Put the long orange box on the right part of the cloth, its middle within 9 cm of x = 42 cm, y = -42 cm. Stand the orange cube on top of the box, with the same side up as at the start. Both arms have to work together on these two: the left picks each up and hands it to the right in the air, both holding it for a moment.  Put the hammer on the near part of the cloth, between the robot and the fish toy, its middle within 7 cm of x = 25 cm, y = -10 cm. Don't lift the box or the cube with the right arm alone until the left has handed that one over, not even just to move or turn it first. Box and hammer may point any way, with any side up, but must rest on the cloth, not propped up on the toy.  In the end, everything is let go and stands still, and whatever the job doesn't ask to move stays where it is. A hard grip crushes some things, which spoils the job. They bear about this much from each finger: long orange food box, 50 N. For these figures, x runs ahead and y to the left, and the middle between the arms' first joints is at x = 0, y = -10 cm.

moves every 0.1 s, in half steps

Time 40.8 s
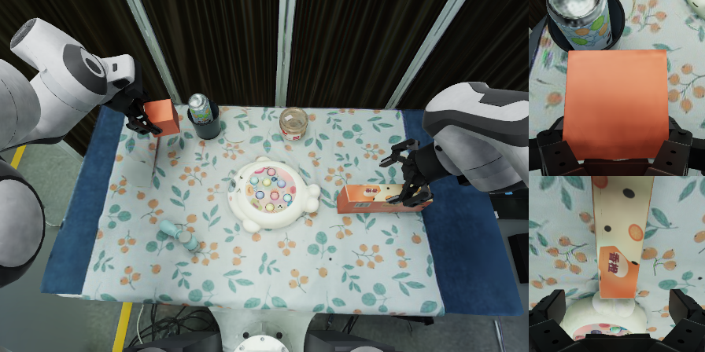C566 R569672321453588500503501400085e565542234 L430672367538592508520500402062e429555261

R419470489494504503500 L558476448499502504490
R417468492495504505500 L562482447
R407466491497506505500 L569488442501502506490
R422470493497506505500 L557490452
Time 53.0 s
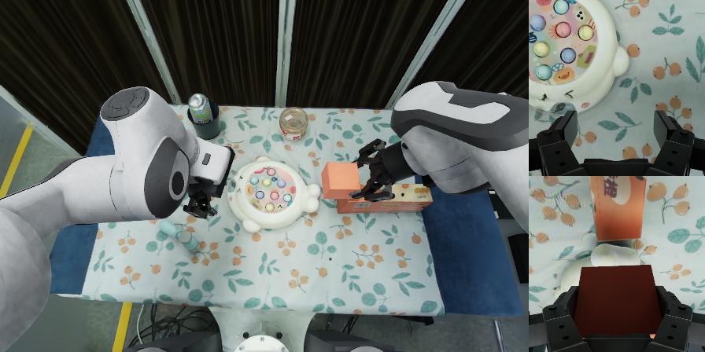C566 R551669321446584501499500400060e562541231 L472664308521598495474501404064e436540214

R582498492500492498490 L424524444509530517500
R566500493498492498490 L438518456511524514500
R570504494498490498490 L438520458511524514500
R574506496498490498490 L436524456513526514500
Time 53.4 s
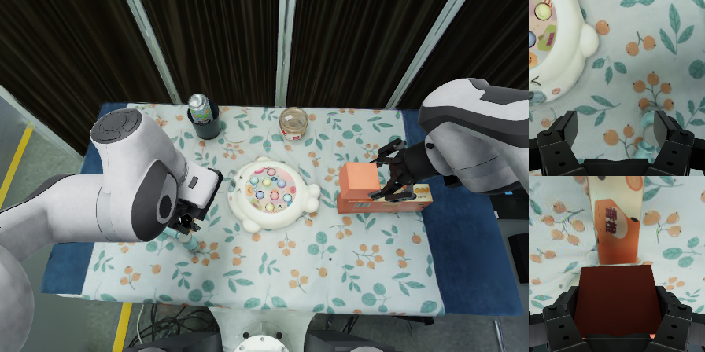C566 R562668321446584501499501400060e564542231 L464668300514599494463500407064e435540208

R584506496498490498490 L427530450513530516500
R568506497498492500490 L441524461510524512500
R574508496498492500490 L450532470510524512500
R576508495496490499490 L460538480512524512500
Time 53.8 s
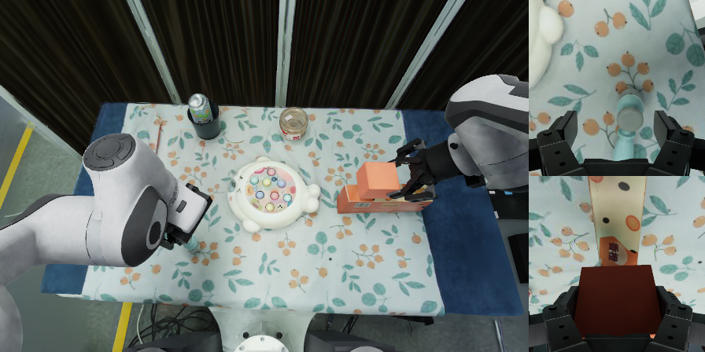C566 R573668321446584502499501400060e566542234 L456673294508600495454499411064e435540204

R578508495496490499490 L465544486511524514500
R566508497496490499490 L472538491510520511500
R550520496498492498490 L481532497508518509500
R534530496498492498490 L488526504507514507500
